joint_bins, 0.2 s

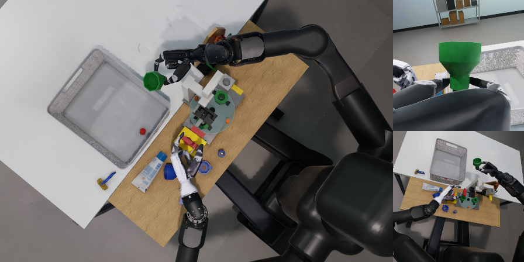R joints -95 -34 91 26 91 21 -8, 597 -14 272, 4 96 -27, 99 -8 -14, 26, tips -30 95 160, -34 141 175, -32 94 110, -52 98 108, -68 101 103. L joints -41 52 -64 -24 -56 -4 37, 416 77 193, 0 -100 9, 100 0 -1, 57, tips -7 102 161, -6 181 165, 9 105 109, 27 109 111, 48 115 108. Camera 356 140 1351, 6 -8 -99, -81 -59 0

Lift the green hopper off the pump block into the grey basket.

121 141 147 143 134 122 131 0 128 128 128 128 128 128 128 128 128 128 128 128 128 128 128 128 128 128 128 128 128 128 249 128 128 128 128 128 128 128 128 128 128 128 128 128 128 128
